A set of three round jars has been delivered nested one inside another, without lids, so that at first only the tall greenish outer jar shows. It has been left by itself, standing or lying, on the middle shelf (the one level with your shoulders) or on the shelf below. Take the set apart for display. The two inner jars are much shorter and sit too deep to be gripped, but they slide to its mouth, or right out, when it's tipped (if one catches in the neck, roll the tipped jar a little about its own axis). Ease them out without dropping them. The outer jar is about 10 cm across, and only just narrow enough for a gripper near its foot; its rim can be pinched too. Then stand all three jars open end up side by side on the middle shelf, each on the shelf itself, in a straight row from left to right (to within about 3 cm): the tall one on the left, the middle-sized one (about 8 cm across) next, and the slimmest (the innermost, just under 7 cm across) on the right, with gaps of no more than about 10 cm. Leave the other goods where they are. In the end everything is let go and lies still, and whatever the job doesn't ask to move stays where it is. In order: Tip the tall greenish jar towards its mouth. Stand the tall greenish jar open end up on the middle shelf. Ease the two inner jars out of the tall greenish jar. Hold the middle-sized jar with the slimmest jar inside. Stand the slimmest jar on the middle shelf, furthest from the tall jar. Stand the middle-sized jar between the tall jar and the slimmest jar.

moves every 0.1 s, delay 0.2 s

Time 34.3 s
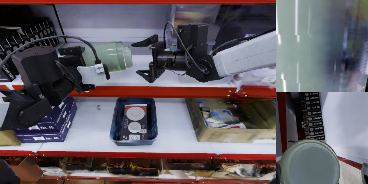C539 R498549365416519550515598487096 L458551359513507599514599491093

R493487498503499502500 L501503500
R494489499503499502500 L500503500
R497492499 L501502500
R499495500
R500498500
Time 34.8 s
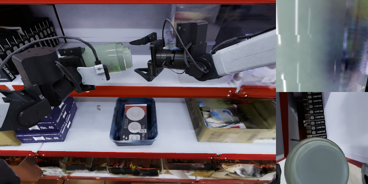C539 R496547364415517550513599490096 L458551359513508599514599491093

R500498500
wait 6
R505499500
R511498500
R519499502499501500460 L499498501499500496490
R526503503498502500460 L499498501499500493490
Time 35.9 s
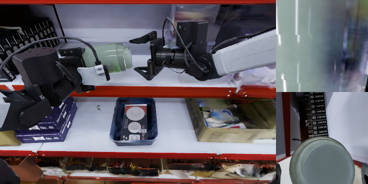C539 R496545364415515550513599491096 L458552359513508599514599490093

R523514505495506501460 L499495500498501485490
R516526504492509502470 L498491500499502479490
R510534505490512504483 L497488500499502475490
R510537509488515505500 L499483499500503472490
R508540510487516505500 L501485499499504475490
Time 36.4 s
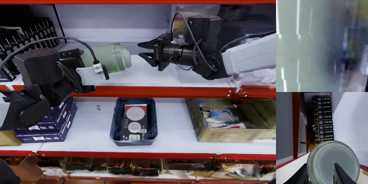C539 R503541367418508557506600494028 L457553360512511599526596487093

R507546511485517505500 L502485499500504478490
R508551512484517504500 L503486499501503484490
R509552513484518504500 L504485500502503489490
R508549512485518505500 L504487500502503497490
R506548511485518505500 L504489500502503503490
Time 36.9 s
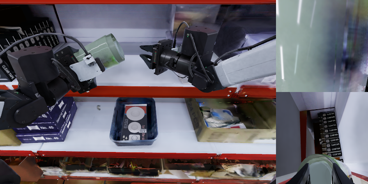C539 R504544369428503569495599490028 L456553359515511598544588484093

R501546508485518504500 L505490501502503511490
R496544505485518504500 L507489501502503517490
R495537503488516504500 L508488502503502521490
R498530505490514504500 L508487503504502523490
R502523507492511502500 L507483504503502525490
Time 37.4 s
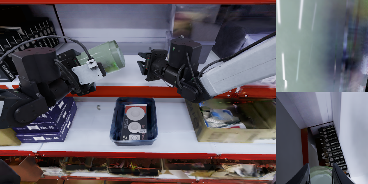C539 R501552371441506581484597481028 L457556359515517597533592479093

R504519507494507501500 L505481504502501527490
R503518506495504500500 L505471504503501526490
R501521504495503498500 L506462504504501526490
R500521504495502498500 L507458504504501525490
R500521503495501498500 L507456503505500523490
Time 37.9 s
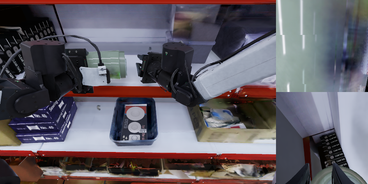C539 R502553372449506586478595480028 L459554359510526596496597474093

R500518502496500498500 L505463502506500516490
R500511501 L504469502505499514490
R500506500 L503475502503499513490
R501504500 L504478502503500509490
R501502500 L503479502503500505490
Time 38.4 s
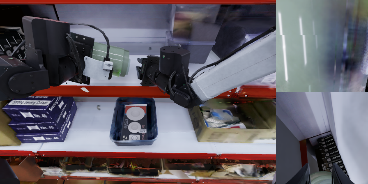C539 R501557373450510586479595477028 L461546360506527596474593476093

R501502500 L503482502502500504490
R500502500 L504484501502500502490
R500502499 L504483502503500501490
R500502499 L504484501503500501490
L504485501
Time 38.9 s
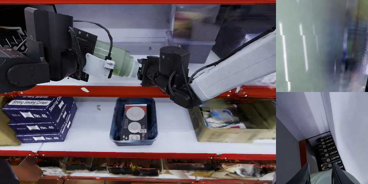C539 R501558373450510586479595476028 L461544360503527596466591475093

L504485501
L504485501
L504485501502501500490
L504485502
L505484502502501501490
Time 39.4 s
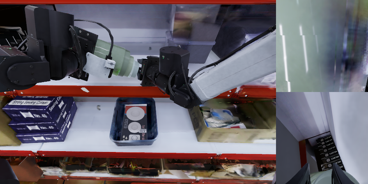C539 R501558373450510586479595476028 L462543360502527596465590475093

L505484501
L505484501
L505485501
L505485501503501500490
L505485501
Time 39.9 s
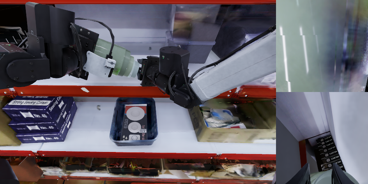C539 R501558373450510586479595476028 L462542360502528596463589475093

L505485501502501501490
L504484501
L504484501
L504484501503500500490
L505484501
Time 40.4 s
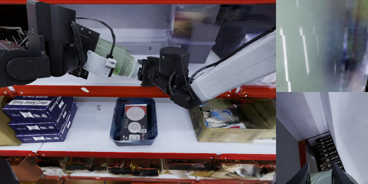C539 R501558372450511586479595476028 L462541360502528596461588475093

L505484501
L504485501
L504485501
L504485501
L504485501
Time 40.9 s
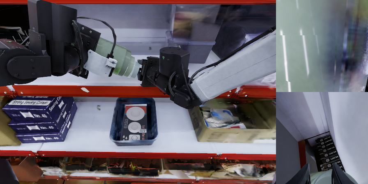C539 R501558372450511586479595476028 L463541360501528596460588475093

L504487501502501498490
L504489501502501498490
L504491501502501497490
L504494500502501497490
L503496500501502497490
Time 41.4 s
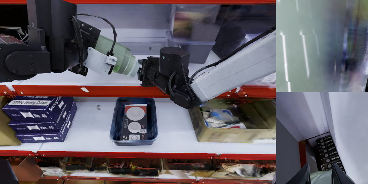C539 R502558373451511586479595476028 L462538361499527596458587475093

L503496500501502497490
L503497500501501497490
L503497500
L503497500
R498500499 L502498500
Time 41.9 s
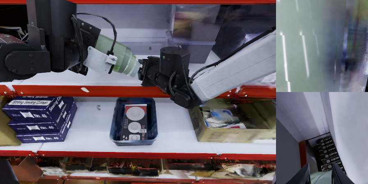C539 R502558373451511587479595477028 L463538361499526597458588476093

R498500499 L502498500
R498500499 L502498500
R498500499 L502498500
R498500499 L502498500
R498500499 L502498500
R498500499 L502498500
R498500499 L502499500
R498500499 L502498500
R498500499 L502499500
R498500499 L499504500500501495490
R498500499 L496509499501501492490
R497500498 L492520499501501485490
R496502497 L487530497501501479490
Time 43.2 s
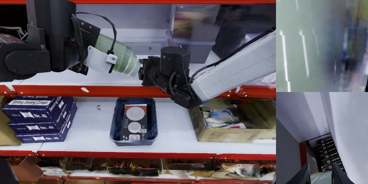C539 R503558374452510587478595477028 L463538361501525597460589477093

R495502496 L485535495500500475490
R495501497 L485536493500500473490
R498500490 L487531493502500474490
R502499484 L489526493504500474490
R508496472503500493540 L492517493505500478490
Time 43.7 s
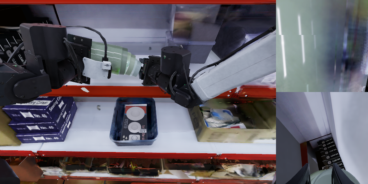C539 R503557373452510587478595477028 L459548362508521598483597481093

R511500465504501487540 L492513495504498482490
R512503474503503488539 L490514497500497489490
R512503480504505486521 L488517498497495494490
R512505484504506485509 L486517498496494499490
R513502485504507485500 L484517498496493501490
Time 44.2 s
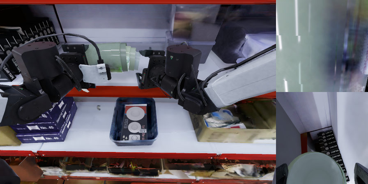C539 R502552361448508585487598483088 L461549360518508598508599490093

R515503489504508486500 L482517499497492502490
R515504494503509489500 L480517499497490502490
R516503498503509491500 L481516500497491503490
R517501501503510493500 L482512501497491504490
R518495503504511495500 L486510501498493504490
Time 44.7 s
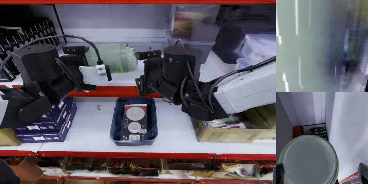C539 R499552354447512584501599486089 L462551359520509598511599489093

R519488506505512497500 L492510499498496505490
R520482507506513499500 L496510498498498506490
R521479508506513500500 L498509498498500506490
R522478510506514502500 L500506499499501505490
R523479513505514503500 L501504499499501504490
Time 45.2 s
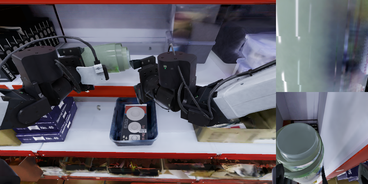C539 R497556349446518582512598487089 L457552360512509599513599489093

R523480514504513504500 L502503499499501503490
R522480514504513504500 L502502500
R522479514504513505500
R522479514505513505500
R519481513504511504500
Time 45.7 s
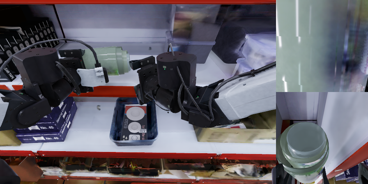C539 R497555349448517584514598488089 L457553359512511599508599488093

R515487511503509503500
R511493509502507502500
R507495507501505501500
R503497504
R501498502
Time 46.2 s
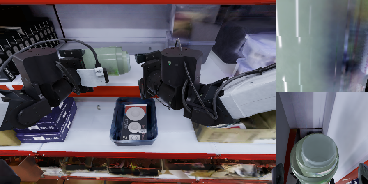C539 R501551351454513588510599490089 L457553359512511599508599488093

R499498501
R498498500
R498498500
hold
hold
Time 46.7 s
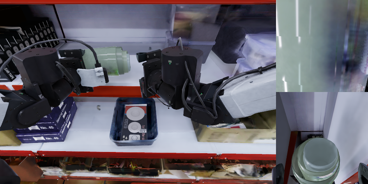C539 R502550352456512589509599491089 L457553359512511599508599488093

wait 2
L500498500500500495490
L499496500499501491490
L498493500499501484490
L498488500499501477490
L498482500500502472490
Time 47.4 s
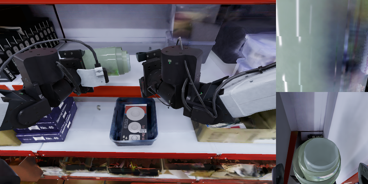C539 R502550352456513589510599491089 L457555359512513598513598485093

L499480500501502470490
R500502504499499503460 L500479500501502473490
R501503509498499505460 L501480500501502477490
R502507518496499508460 L501482501502502484490
R500511523495498510477 L501482501503502489490
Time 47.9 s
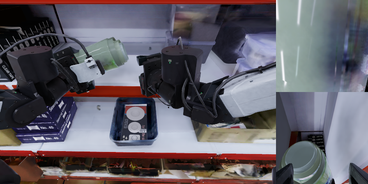C539 R503550353456512589508599490058 L456553359515513598538591482093

R498517526494497511490 L502484502504501497490
R497520525493496511500 L503485502504501503490
R495519523492495511500 L505488502503501511490
R494517521493495511500 L507491503502500519490
R491515516494496510500 L508493503502500524490
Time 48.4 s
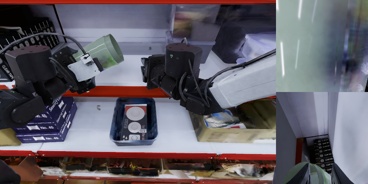C539 R505552363456510589494599486027 L456553359516514598544588481093

R489516513494496508500 L507495504503499526490
R488516511495497506500 L504490504502499528490
R490515512496497506500 L503485504502499529490
R492515510496498505500 L503473504503499528490
R494515509496498504500 L503465504504499527490
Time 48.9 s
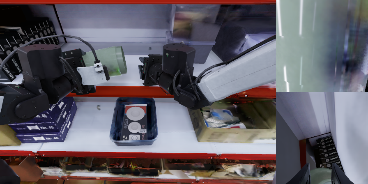C539 R503554370452509587482596480027 L459556359513523597512596476093

R495513505497499502500 L504461504504499527490
R496511503 L504461504505499525490
R497510502 L503467503505499519490
R498510502 L502473503504499516490
R498511501 L502479502502499515490
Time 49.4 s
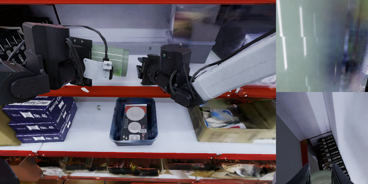C539 R502556372451509587479595478027 L461546360507525596482595476093

R498510501 L502482502502499511490
R499506500 L501483502503499508490
R500503500 L501485502503499506490
L501487502502499505490
L502487502502499504490
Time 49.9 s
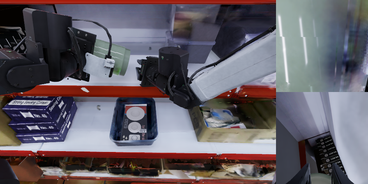C539 R501558372451511586479595476027 L462543360504526596470592476093

L502487502503499503490
L502487502503499502490
L502486502503499502490
L502486502
L502486502
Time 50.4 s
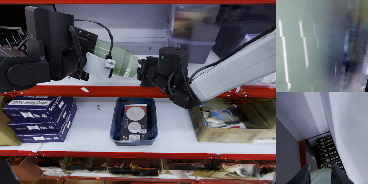C539 R501558372451511586479595476027 L462543360502527596466591476093

L502487501502500501490
L502487501
L502486501502500502490
L502486501503500502490
L503486501503500502490
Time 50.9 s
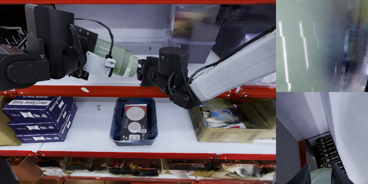C539 R501558372451511586479595476027 L462542360502527596465590475093

L503486501
L503485502
L502485502
L503486501502500501490
L503487501
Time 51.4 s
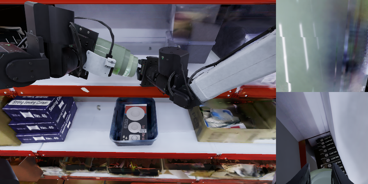C539 R501558372451511586479595476027 L462541360502526596463590476093

L503487501502500502490
L502487502
L503487502
L502487501
L503487501502500502490
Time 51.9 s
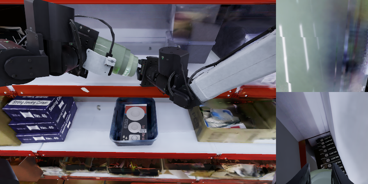C539 R501558372451511586479595476027 L462540360501527596462589476093

L502487501
L502488501
L502489501
L502489501
L502489501
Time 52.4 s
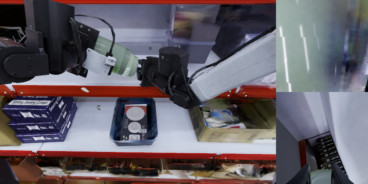C539 R501558372451511586479595476027 L462540360501527596460588475093

L502491501
L501494501
L501498501
hold
hold
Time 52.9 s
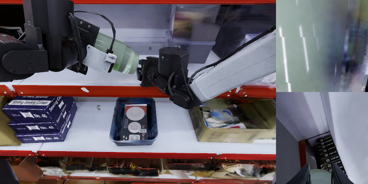C539 R501558372451511586479595476027 L463537360501525597460589477093

hold
R500498501500499498500
R500497502501498497500
R500493503502497494506
R499489505503497492506
R498486505504497492514
R497479506507496493511
R497474507508496493516
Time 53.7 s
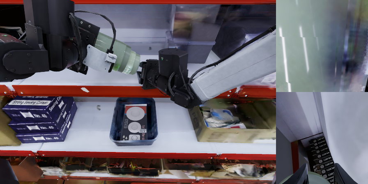C539 R502563372450517585487595473035 L463537361501526597460589477093

R498473508508496493512
R497472507508496495513
R496471506508496497508
R494471504507497499506
R493472503506498501500
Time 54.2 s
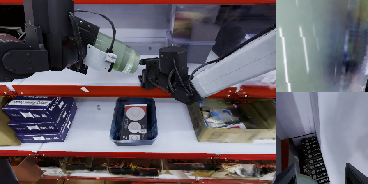C539 R502564374448522583500597475061 L462537361500525597460589477093

R493473502505499502500
R492473502505499502500
R493472502505499502500
R494472503506499502500
R495473503506499502500
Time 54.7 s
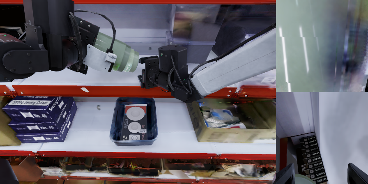C539 R501563374448522583502597475063 L462537361500525597460589477093

R494473503506499502500
R494473502505499503500
R496477502504500502500
R498483500503500502500
R499488499
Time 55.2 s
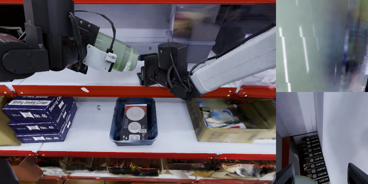C539 R501560375448520583501597477063 L462537361500525597460589477093

R499495499
R499498499
hold
hold
hold
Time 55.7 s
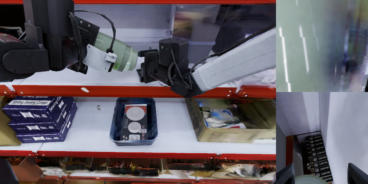C539 R500557375447518583500598479063 L462537361500525597460589477093

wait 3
R502500500500499499500
R505501500501499498500
R508501501501499497500
R510504501500499495500
R509506500500499494500
R511508502499499494500
R510510502499499495500
R509510502498499496500
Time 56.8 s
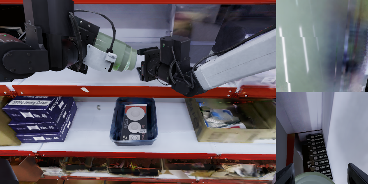C539 R501554374447517583503598482063 L462537361500525597460589477093

R508510501498500497500
R508510502498500497500
R508510502497501498500
R508510502497501498500
R507509501
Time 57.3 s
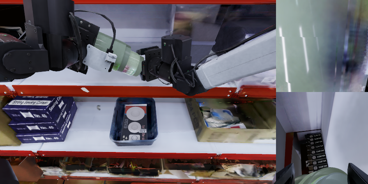C539 R501555375446517582505598483063 L463537361500525597460589477093

R505507500
R503507499
R502507499
R501506499
R501503499
